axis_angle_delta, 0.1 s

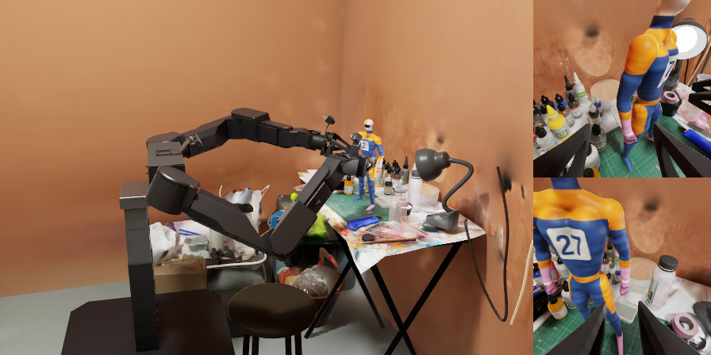R 786 -82 183, 84 51 -20, 52 -85 1, 31. L 762 58 196, 90 -40 -21, -40 -91 0, 61. Base. Camera 87 -1721 771, 19 92 -34, 98 -21 0

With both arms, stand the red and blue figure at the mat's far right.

right position: 0.6 -0.2 0.2; rotation: 0.07 0.23 0.97 2.6; gripper: 3.2
left position: 0.6 0.0 -0.1; rotation: -0.21 0.05 0.98 0.6; gripper: 6.2
